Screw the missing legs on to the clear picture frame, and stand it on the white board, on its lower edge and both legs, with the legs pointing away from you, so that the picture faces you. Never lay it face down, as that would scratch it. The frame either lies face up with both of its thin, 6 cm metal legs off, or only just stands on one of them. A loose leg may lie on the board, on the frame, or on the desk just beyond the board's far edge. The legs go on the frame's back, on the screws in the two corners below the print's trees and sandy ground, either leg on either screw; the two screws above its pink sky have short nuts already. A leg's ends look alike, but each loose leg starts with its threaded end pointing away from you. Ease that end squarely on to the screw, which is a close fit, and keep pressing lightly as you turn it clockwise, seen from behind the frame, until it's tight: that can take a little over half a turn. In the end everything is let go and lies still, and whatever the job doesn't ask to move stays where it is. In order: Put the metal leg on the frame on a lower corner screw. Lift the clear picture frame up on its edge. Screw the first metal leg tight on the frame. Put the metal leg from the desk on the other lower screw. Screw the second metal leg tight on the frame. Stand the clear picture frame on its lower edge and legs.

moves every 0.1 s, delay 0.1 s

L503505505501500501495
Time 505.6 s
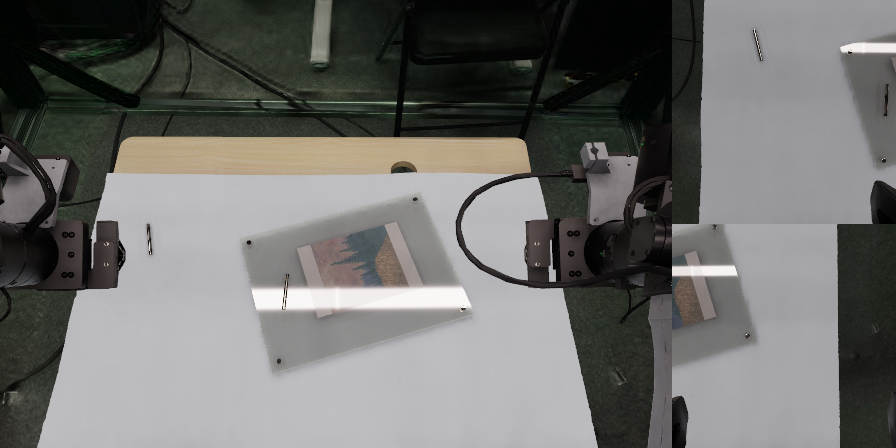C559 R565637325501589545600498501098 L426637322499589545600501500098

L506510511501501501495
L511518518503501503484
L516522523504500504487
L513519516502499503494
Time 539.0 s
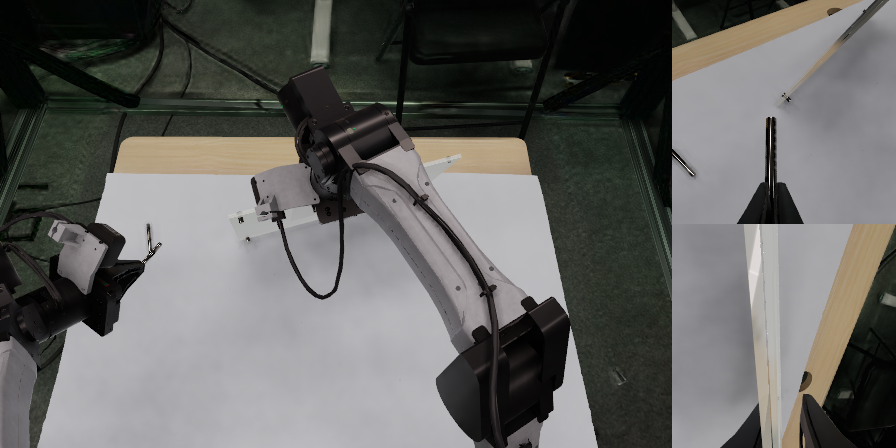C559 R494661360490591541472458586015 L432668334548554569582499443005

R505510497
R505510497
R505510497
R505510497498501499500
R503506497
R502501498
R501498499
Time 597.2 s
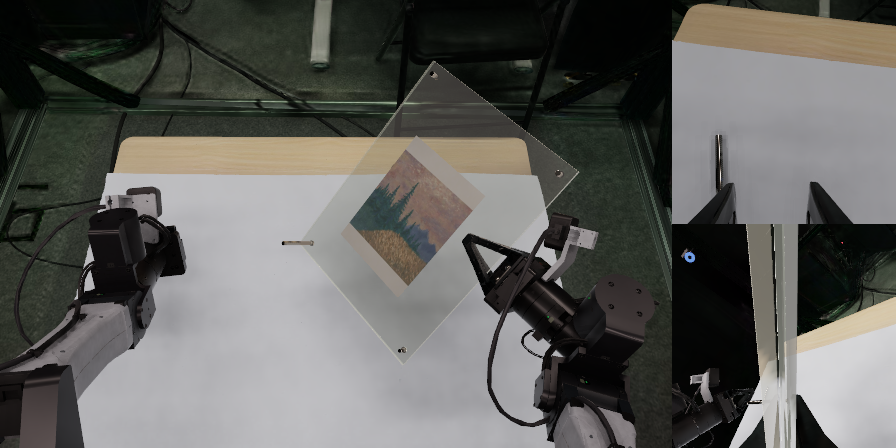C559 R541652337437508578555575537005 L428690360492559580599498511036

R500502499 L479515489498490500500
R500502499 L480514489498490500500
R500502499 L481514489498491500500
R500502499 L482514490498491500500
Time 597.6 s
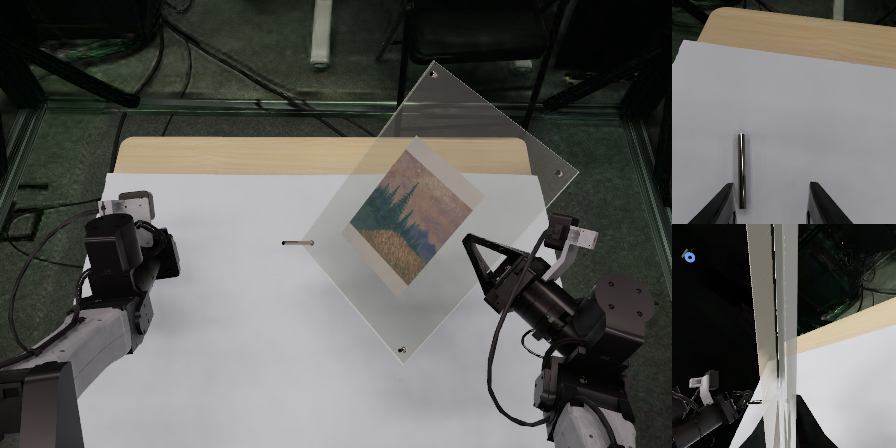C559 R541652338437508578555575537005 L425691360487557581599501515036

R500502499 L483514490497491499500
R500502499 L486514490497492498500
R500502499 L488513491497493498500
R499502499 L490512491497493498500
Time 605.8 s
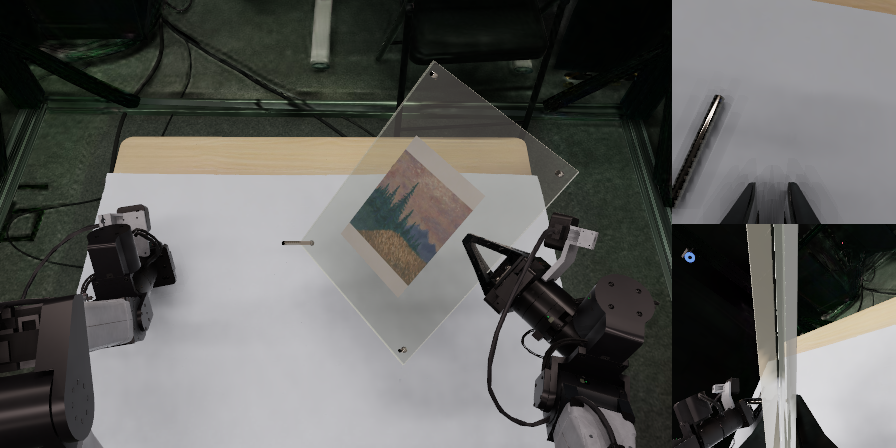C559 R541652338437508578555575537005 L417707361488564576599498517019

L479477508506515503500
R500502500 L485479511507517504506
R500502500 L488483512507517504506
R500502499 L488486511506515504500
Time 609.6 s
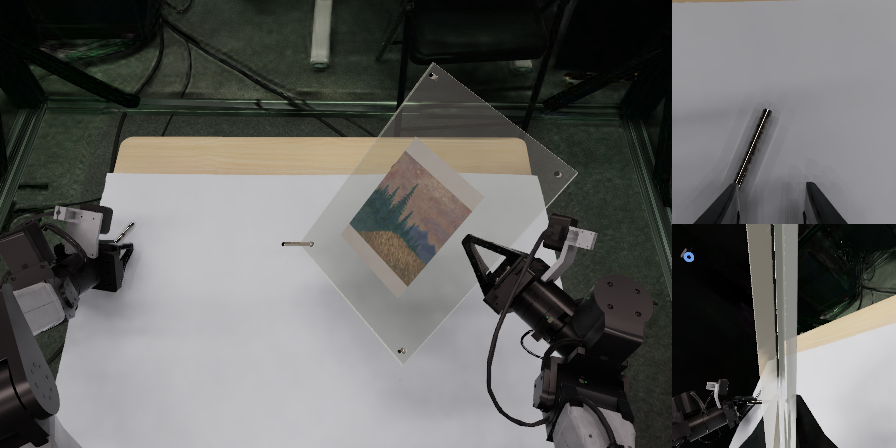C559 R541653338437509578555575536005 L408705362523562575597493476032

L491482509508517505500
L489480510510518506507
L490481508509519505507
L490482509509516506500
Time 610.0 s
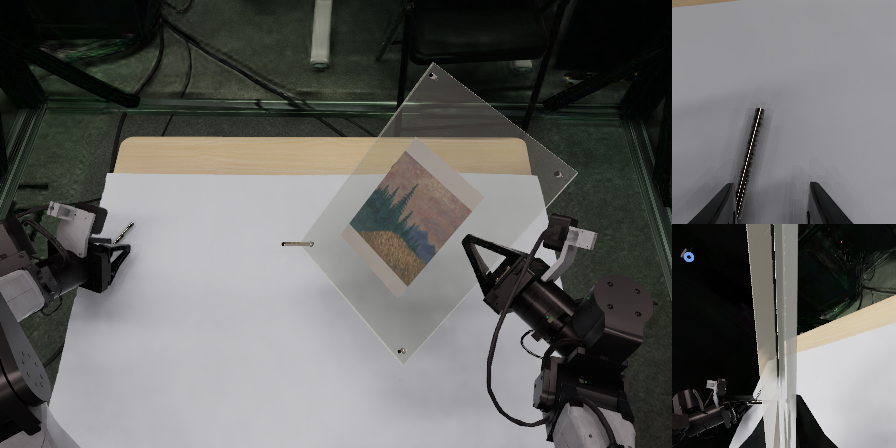C559 R541653338437509578555575536005 L406705362536562569591490461039

L492481510510511507500
L495483509509507506500
L495485508507503505500
L494487507506502504500
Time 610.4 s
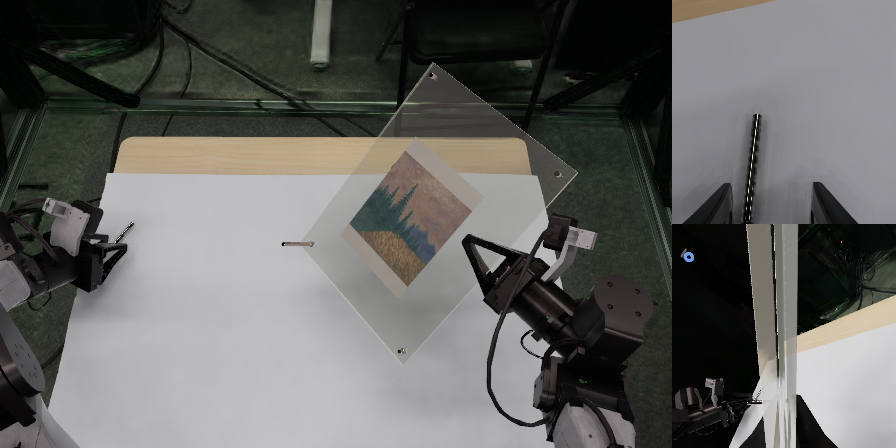C559 R541653338437509578555575536005 L406704362541560568588494453039

L493487507505501504500
L493487507505500504500
L492487507505500504500
L492487507505500504500
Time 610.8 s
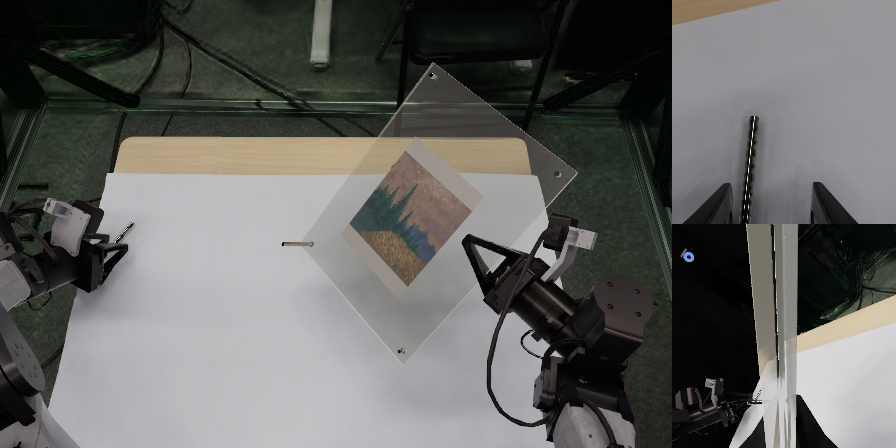C559 R541653338437509578555575536005 L406704362542560568587494452039

L492487507505500504500
L492487507505500504500
L492487507505500504500
L493488506505500504500
L495490505504500503500
L497492503503500502500
L498493503
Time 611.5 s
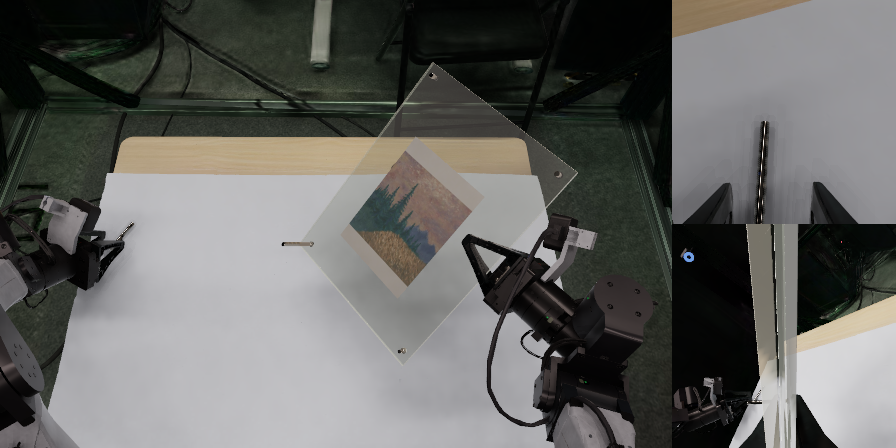C559 R541653338437509578555575536005 L405703363541559570588497452039

L498493503
L498493503
L498493502
L498493502
L498493502
L499493502
L498493502
L499493502
L499494502
L499493502
L499494502
L499494502
L499494502
L499494502
L499494502
L499494502
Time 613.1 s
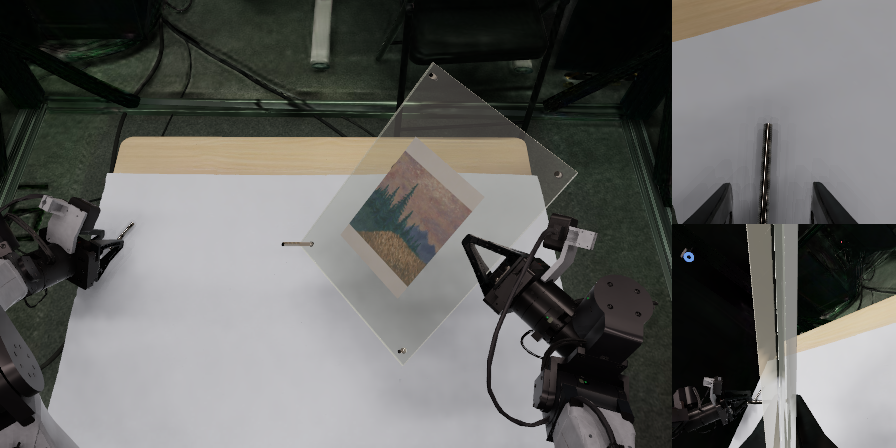C559 R541653338437509578555575536005 L404702364540559570588498452039

L499494501
L499495501
L499495501
L499495501
L499495501
L500495501
L499495501
L499495501
L500495501
L500495501
L500495501
L500499502500501501500
L500503504
L501508505500503501500
L503514504499503500500
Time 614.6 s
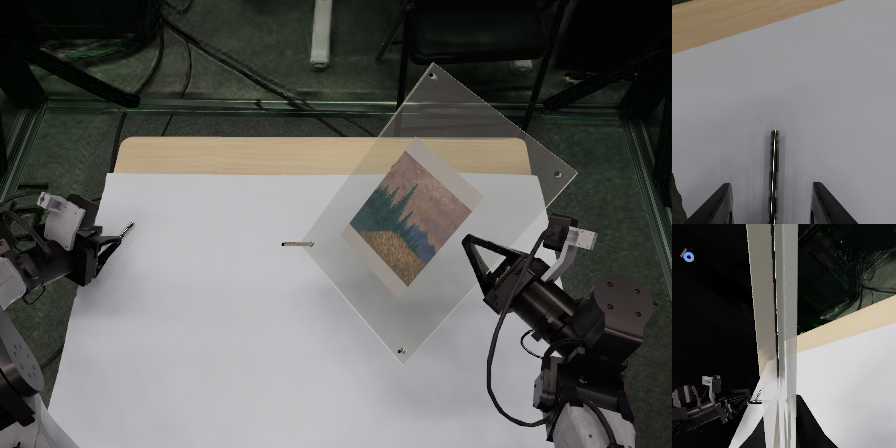C559 R541653338437509578555575536005 L403700365539558572587501451039

L504517502498503499500
L505522499497502498500
L505523498497502498500
L505523498497502498500
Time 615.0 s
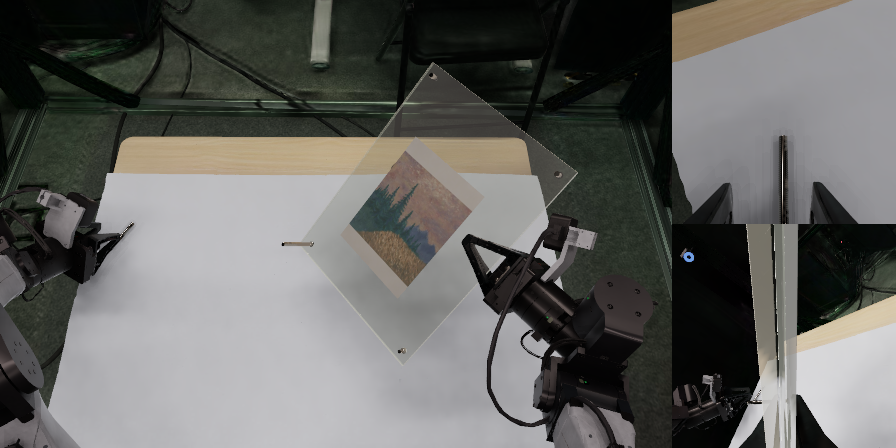C559 R541653338437509578555575536005 L403701366540557572586503450039

L506524497496501497500
L506524497496501497500
L506524496496501497500
L506524495496501497500
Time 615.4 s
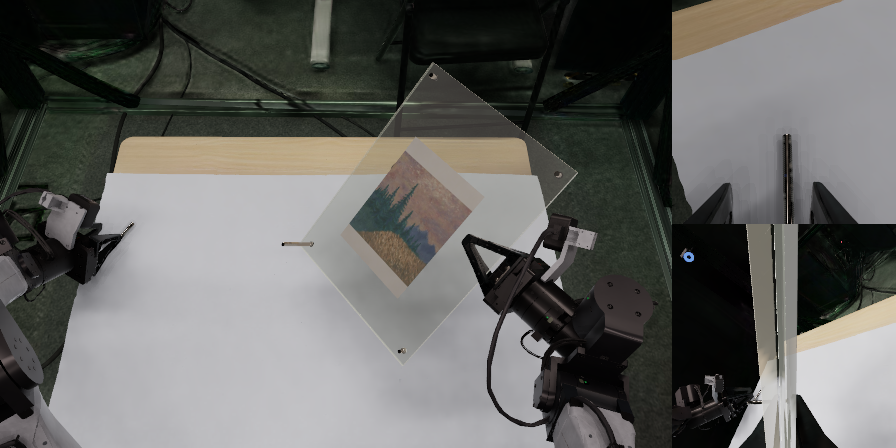C559 R541653338437509578555575536005 L402703367540557572586503450039

L507522495495501497500
L507521494495501497500
L507520494495501497500
L507520494495501497500
L507520494495501497500
L507520494495501497500
L507520494495501497500
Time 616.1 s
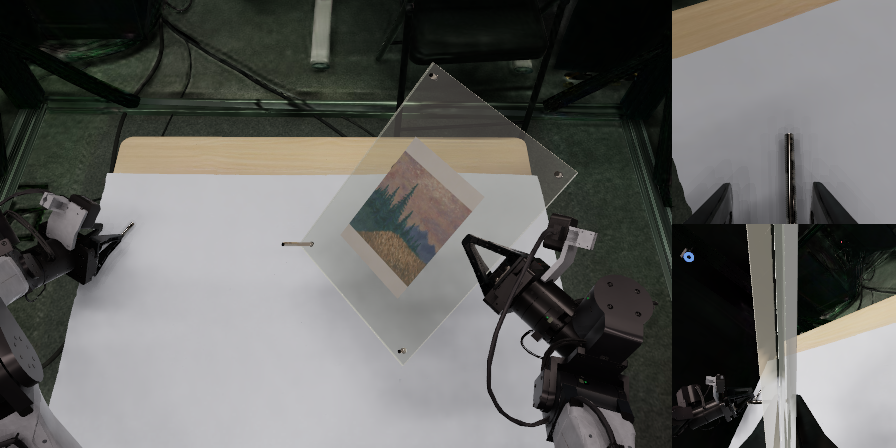C559 R541653338437509578555575536005 L403704367540557572586503449039

L506517495496500497500
L505511496497500498500
L503506496
L503505496
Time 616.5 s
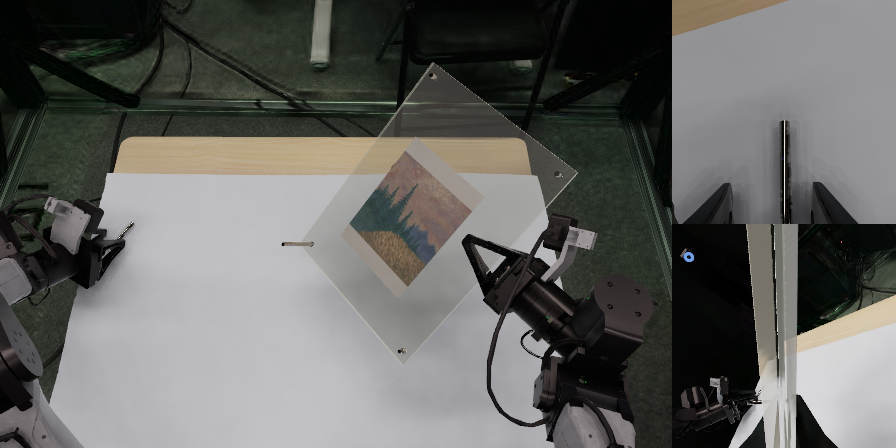C559 R541653338437509578555575536005 L403707366541558571586501449039

L503506496
L503506496
L503506496
L503506496
L503505496
L503506496
L502504497
L502504498
L502504498
L502504498
L502504498
L502504498
L502504498
L501504498
L501504498
L501503498
L501504498
L501503498499500500491
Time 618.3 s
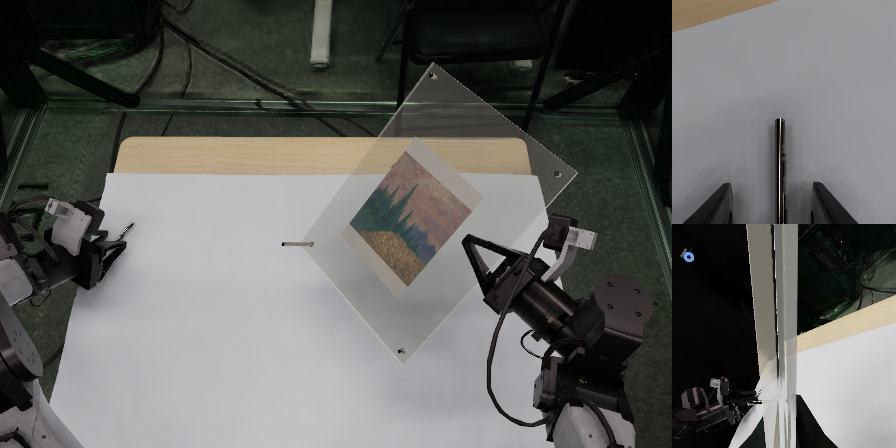C559 R541653338437509578555575536005 L403707366542557570586500449039

L501502498499500500491
L500502498498500500482
L500502498498499500482
L500501499499499500485
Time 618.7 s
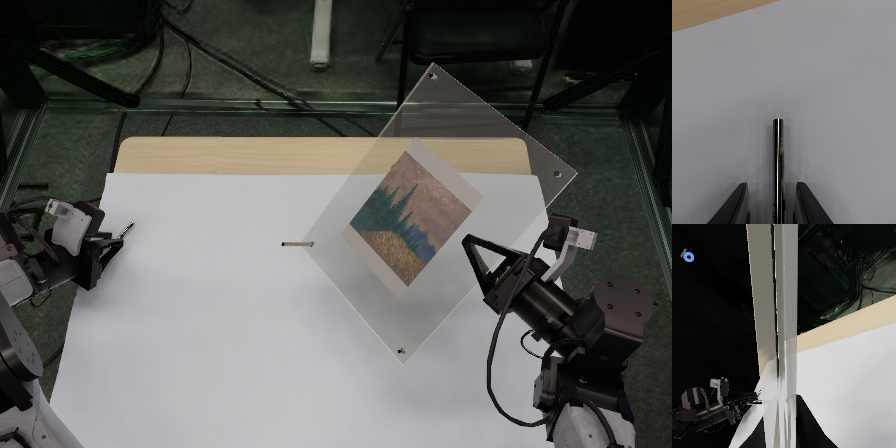C559 R541653338437509578555575536005 L404707366542557570586500449012

L499502499499499500489
L499502499498499501491
L499502499
hold
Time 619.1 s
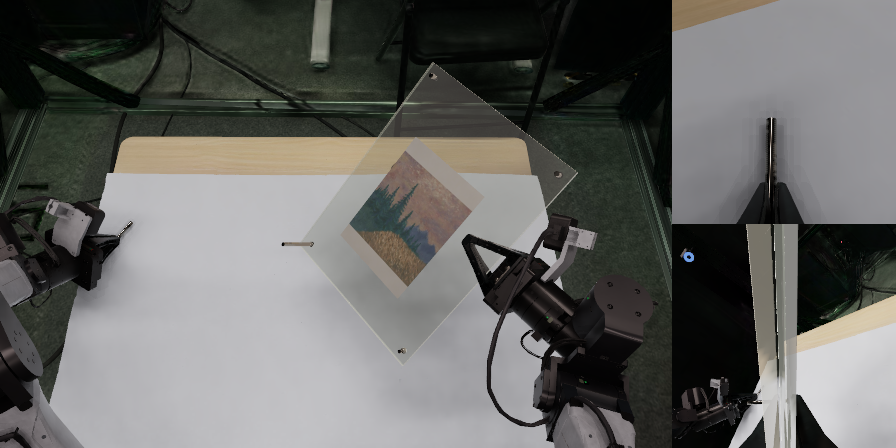C559 R541653338437509578555575536005 L404707366542557570586500449005

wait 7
L498496501501500501496
L498493501
L498485502503500503496
L497477504505500504496
L496467505508500505496
L495457507510500505496
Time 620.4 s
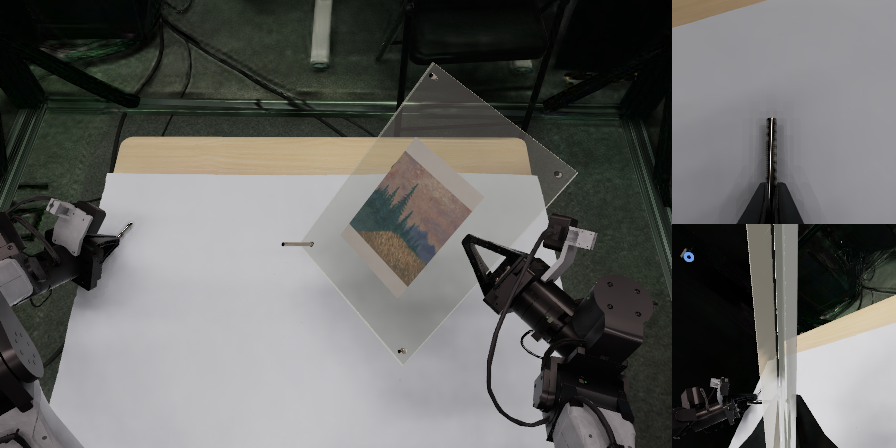C559 R541653338437509578555575536005 L403706366539559570587501450005

L504457502509501502496
L512461497506501498496
L525466488502501492496
L533468483500501489496
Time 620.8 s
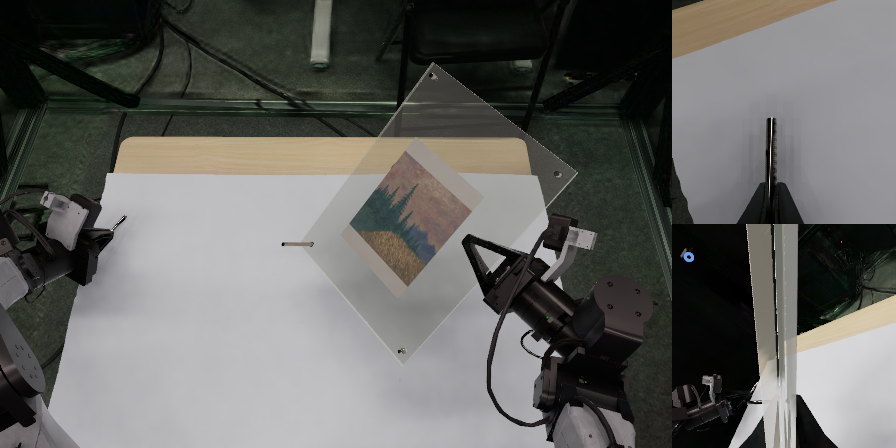C559 R541653338437509578555575536005 L406700364539559571587501451005

L529469486501501490496
L529466486501501489496
L532466484500501487496
L538464481499501485497
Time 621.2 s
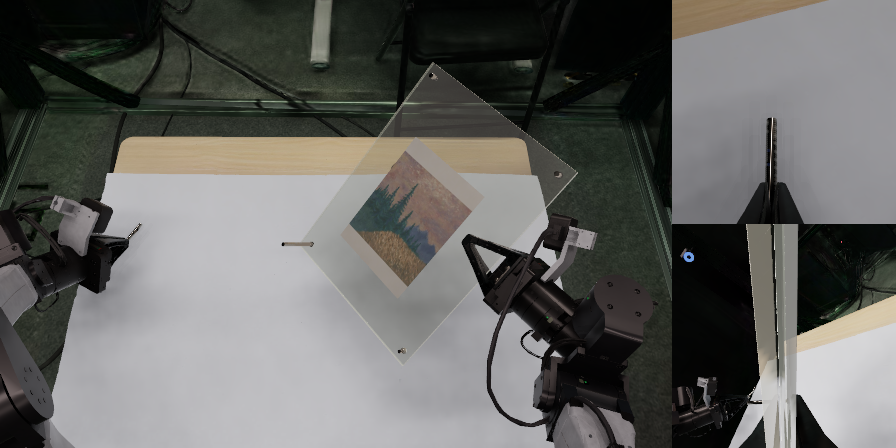C559 R541653338437509578555575536005 L415697357543561567588490453005

L529467488502502488497
L530468487501502487496
L532469482499501486497
L539467478498501484497
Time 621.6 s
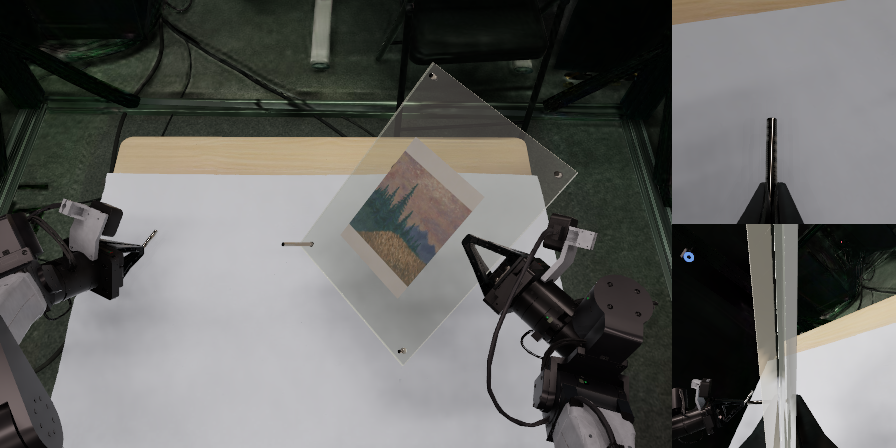C559 R541653338437509578555575536005 L424693351548561563587477455005

L529468486502502487497
L529470486501501487497
L533472481498501486497
L540470476496502485497
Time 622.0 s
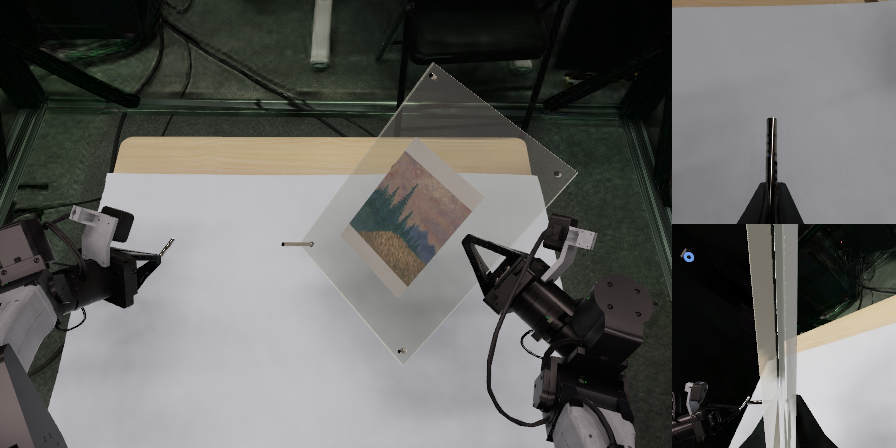C559 R541653338437509578555575536005 L434688344554560559584465459005

L529471485500502487497
L529472484499501487497
L532474480496501486497
L539471475494501484497
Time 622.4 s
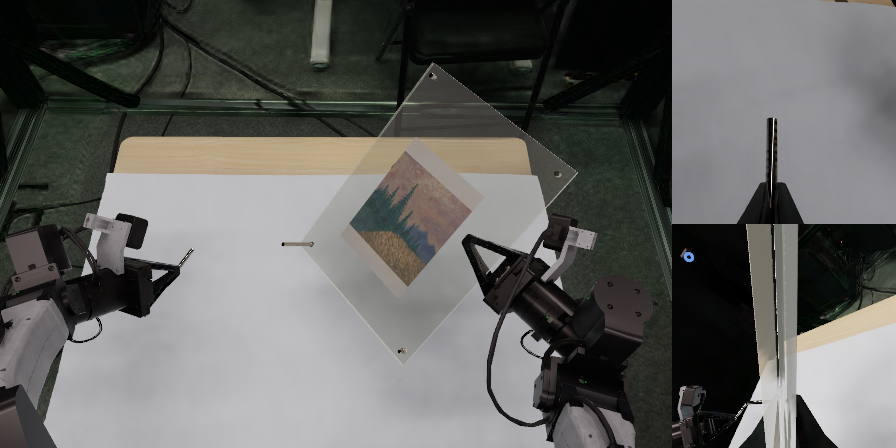C559 R541653338437509578555575536005 L442685339558560555581455462005

L529473484498501487497
L529475483497500487497
L533476479494500486497
L538474474492500484497
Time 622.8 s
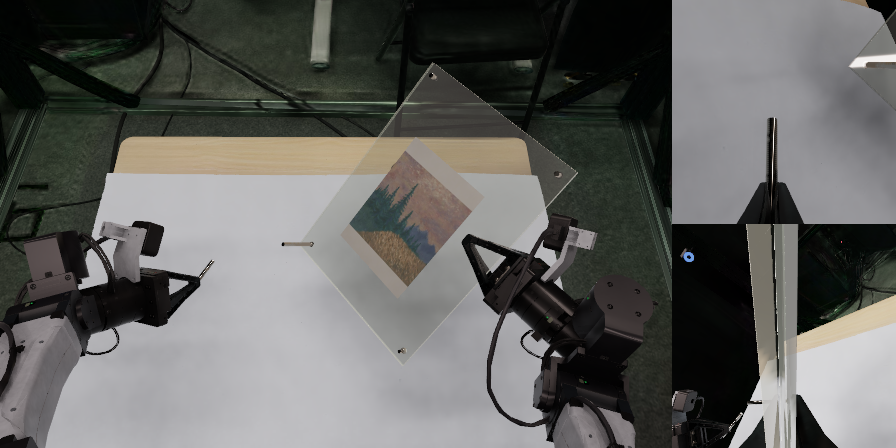C559 R541653338437509578555575536005 L451681332563559550577445467005

L527476483495500487497
L527478483494500487497
L532479480491500486497
L536477476490500486497
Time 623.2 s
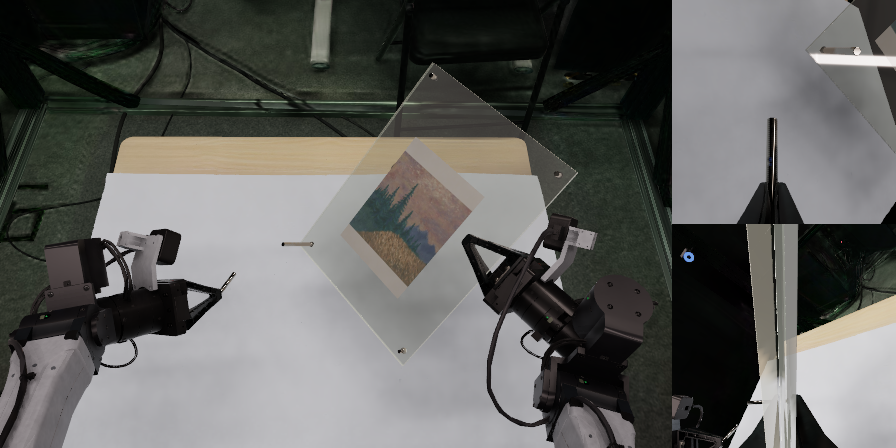C559 R541653338437509578555575536005 L460677326568558545572436474005

L536476476488499485497
L536477475486499485497
L531481478487499487497
L532481478485498487497
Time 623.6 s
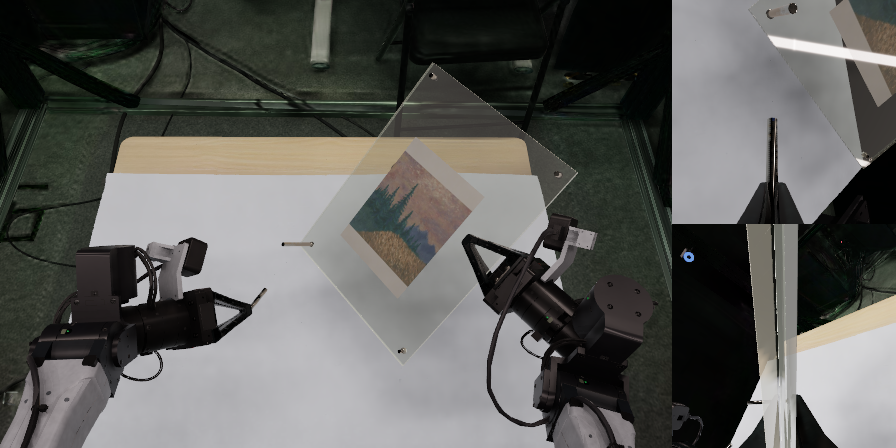C559 R541653338437509578555575536005 L472673319574556537564425483005

L534482477482498487497
L527484481485498489497
L527484482483497489497
L531482480481497489497
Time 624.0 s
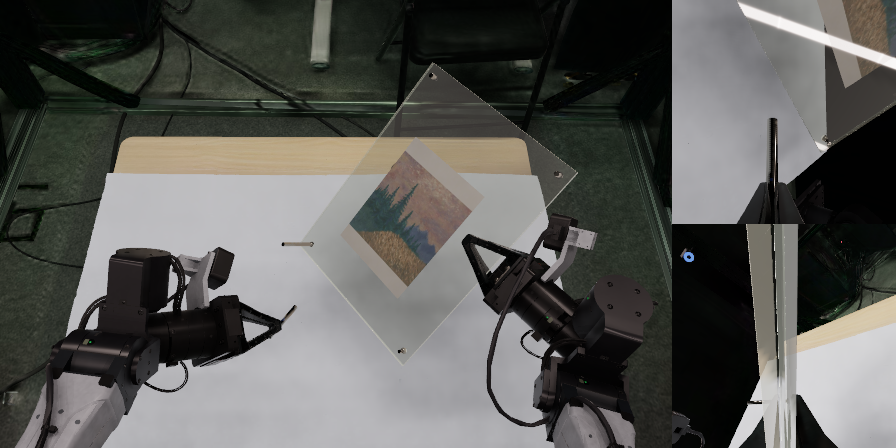C559 R541653338437509578555575536005 L481671313578555528558419498005

L535481479478497489497
L534478482477497489497
L532477487477496490497
L532474490477496490497
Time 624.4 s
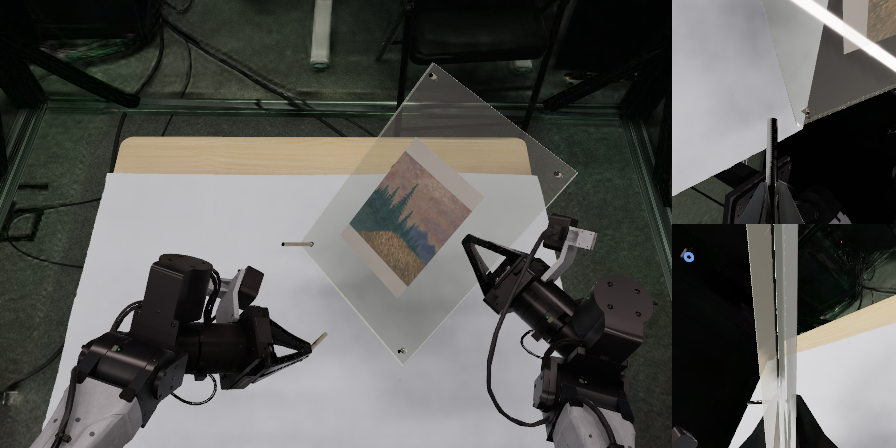C559 R541653338437509578555575536005 L493670304582556512553418524005

L530475493476497491497
L529475493476497492497
L527476493476498492497
L525476491475499492497
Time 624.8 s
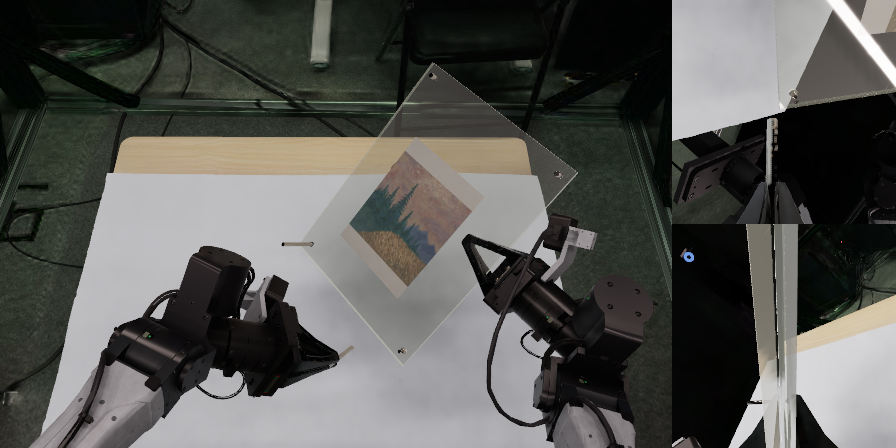C559 R541653338437509578555575536005 L500669302582557503550425543005

L525480494478500493497
L524483496482501493497
L522484498486501492497
L516482499491501492497
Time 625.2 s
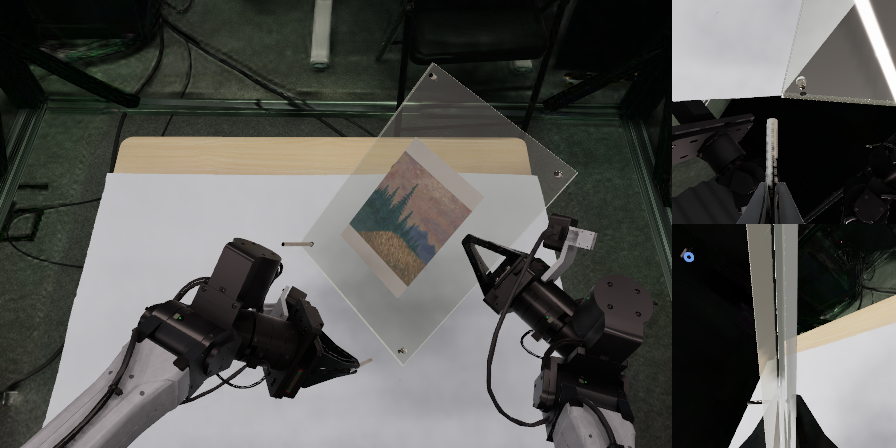C559 R541653338437509578555575536005 L506671300582556492549438562005

L514481502496501492497
L513482503499502491497
L514484504501503491497
L513486503501503492497
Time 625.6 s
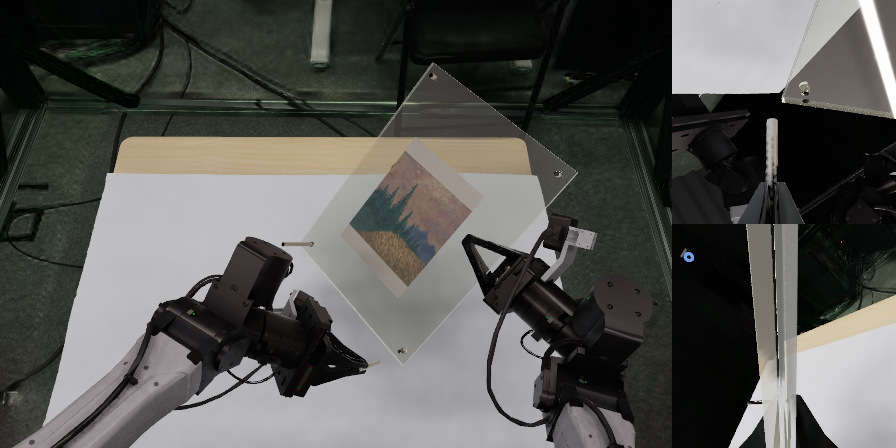C559 R541653338437509578555575536005 L508672301583555492547439563005

L512488502500503493497
L511488502500503493497
L509487501500503493497
L507485500501503493497
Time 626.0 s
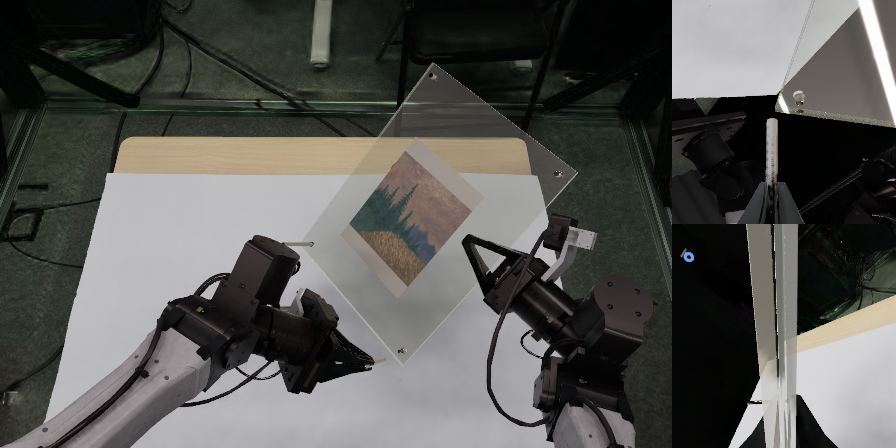C559 R541653338437509578555575536005 L510673302583555491547439564005

L506484499501503493497
L506484499501503493497
L506484499501503493497
L506484499501503493497
L507484499501503493497
L505485499501503494497
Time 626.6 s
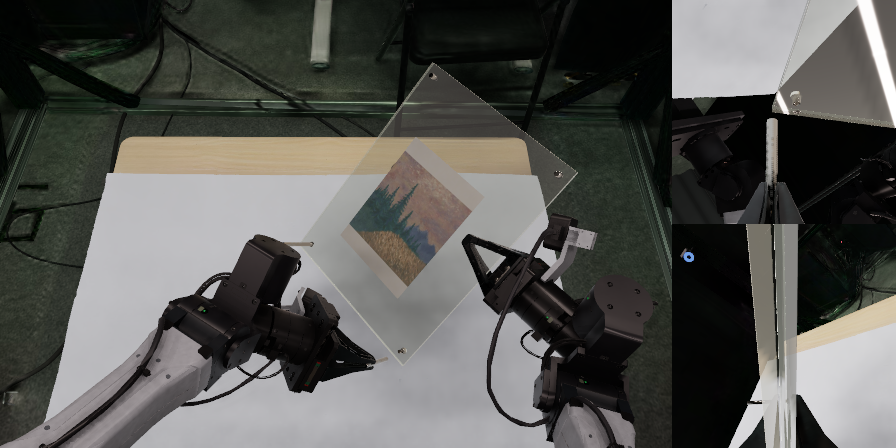C559 R541653338437509578555575536005 L510672302584553491546438564005

L504488499501502496497
L504489500501502496497
L503489501501501496497
L503489501502501497497
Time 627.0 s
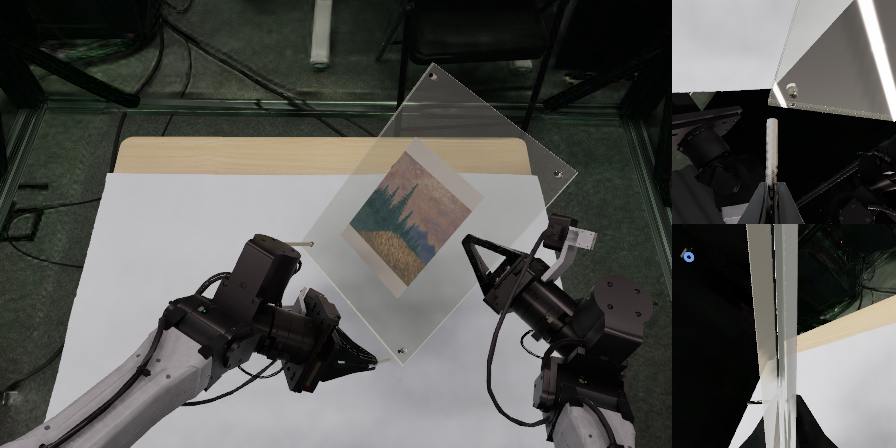C559 R541653338437509578555575536005 L511672302585552490546438564005

L503490501502501497497
L503490501502501497497
L503490501502501497497
L503490501502501497497
L503490501502501497497
L503490501502501497497
L503490501502501497497
L502491501501501497497
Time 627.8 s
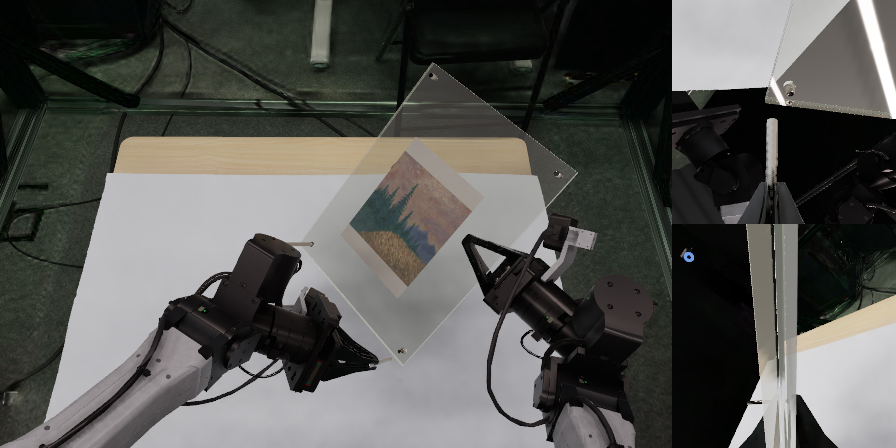C559 R541653338437509578555575536005 L511671302585551490545437563005

L501494500
L500495500
L500496501
L500496501
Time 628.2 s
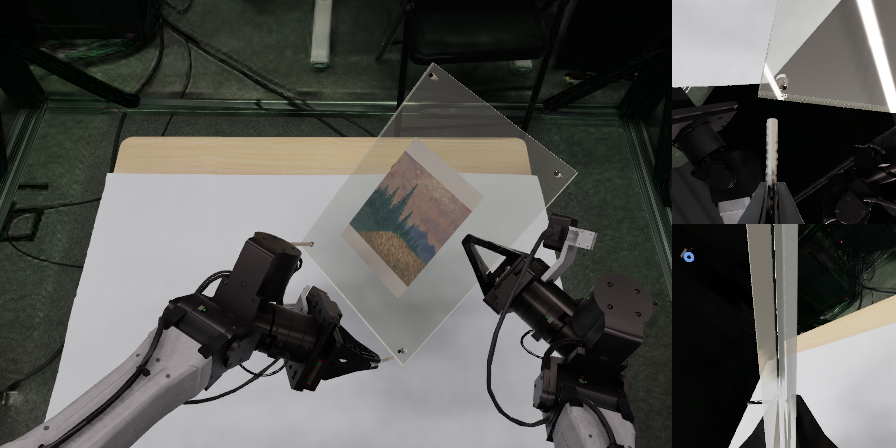C559 R541653338437509578555575536005 L511670302586550489545436563005

L500496501
L500496501
L500496501
L500496501
L500497501
L500497501
L500498501
L499498501
L499498501
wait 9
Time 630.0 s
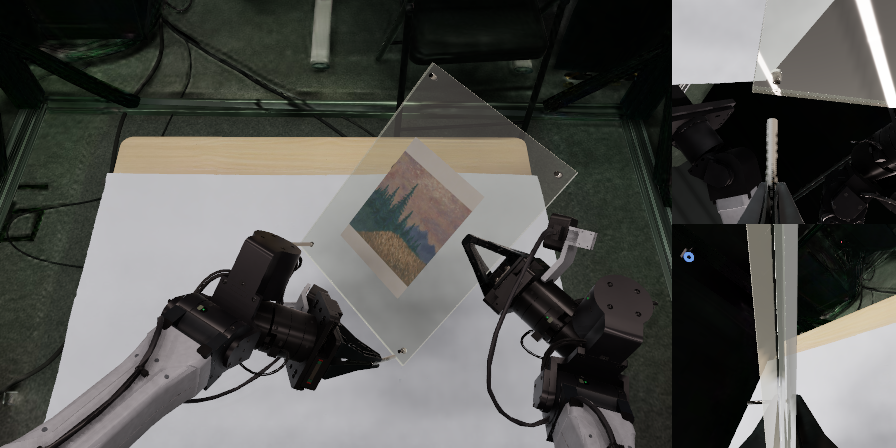C559 R541653338437509578555575536005 L512669302586549489544435562005

hold
L501502502
L503504504
L503504504
L504507505
L504510506
L504511506
L502510504
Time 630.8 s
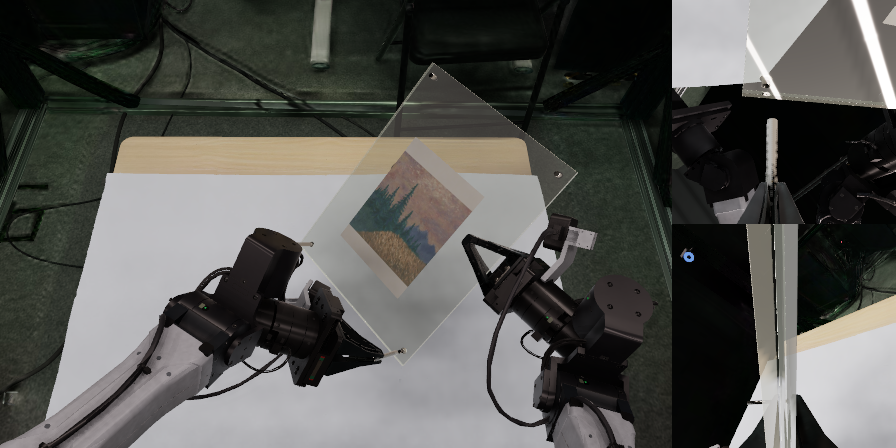C559 R541653338437509578555575536005 L513669303587549490544435561005

L502508503
L502507503
L501507503
L501507503
L501507502
L501508501
L501508502
L501508502
L501508502
L501508502
L501508502
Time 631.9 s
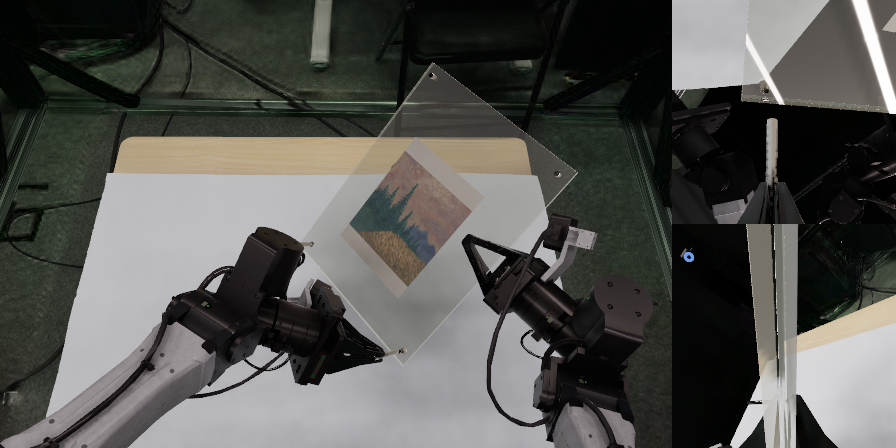C559 R541653338437509578555575536005 L513670304587549490544435562005

L501506501
L501505501
L501505501
L501505501
L500505501
L500505501
L500505501
L500505501
L500505501
L500504501
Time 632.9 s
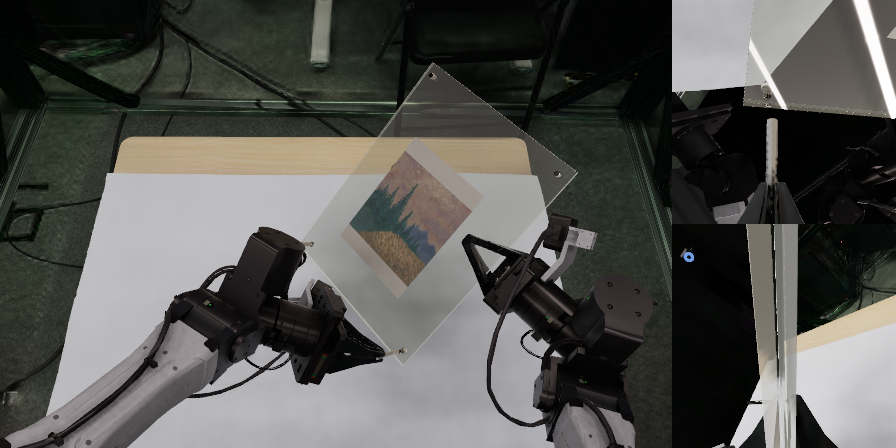C559 R541653338437509578555575536005 L513670304586549489544435562005

L500503500
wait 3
L501502501
L502503501
L502504501
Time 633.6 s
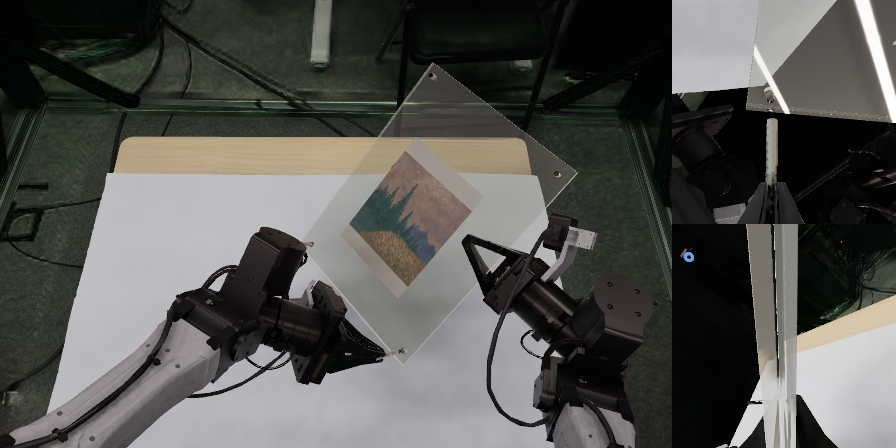C559 R541653338437509578555575536005 L513671304586549489544435562005

L502504501
L502505501
L502506501
L502506500
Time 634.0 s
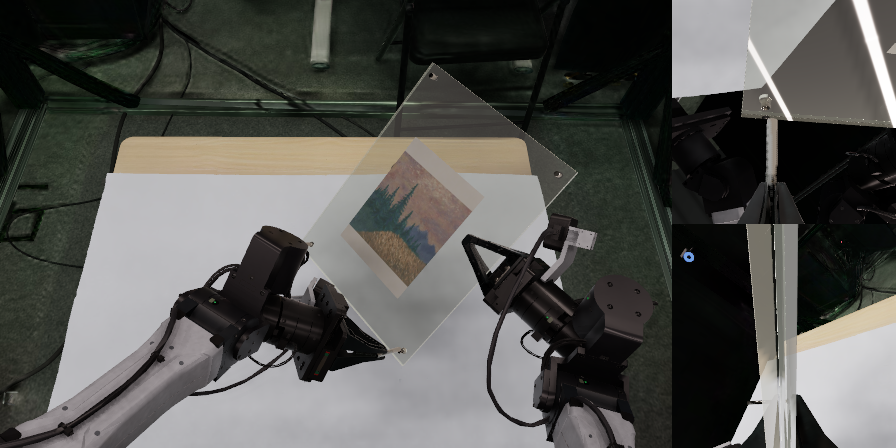C559 R541653338438509578555575536005 L514671305587549490544435562005

L502506500
L501506499
L501506498
L501505498
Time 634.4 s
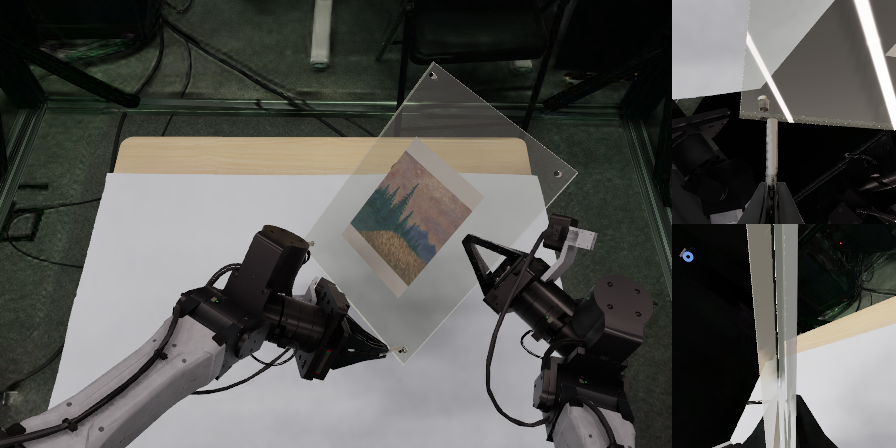C559 R541653338438509578556574536005 L514672305587548489544435562005

L500505498
L500506498
L500506498
L500506498
L500506498
L500505498
L500505498
L500505499
L500505499
L500505499
L499505499
L499505500
L499505500
L499505500
L499506499
L500506499
L500506499
L499506499
L499506500
